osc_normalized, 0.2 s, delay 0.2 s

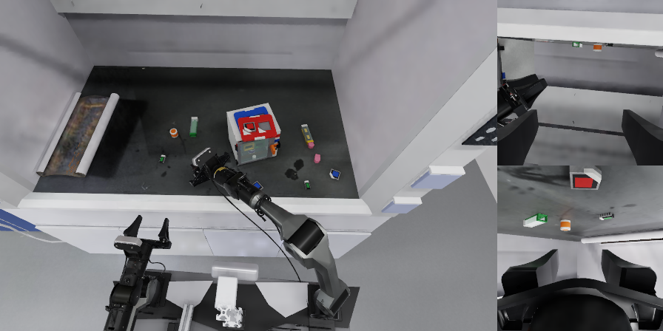R 404 158 111, 59 66 -46, -75 66 -1, 52. L 187 282 90, 99 -8 -8, 7 100 -7, 86. Camera -86 -37 940, 51 2 -86, 6 -100 1

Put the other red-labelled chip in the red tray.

[0.004, 0.007, -0.040, 0.003, -0.006, 0.001, -0.23, 0.000, 0.000, 0.000, 0.000, 0.000, 0.000, -1.00]
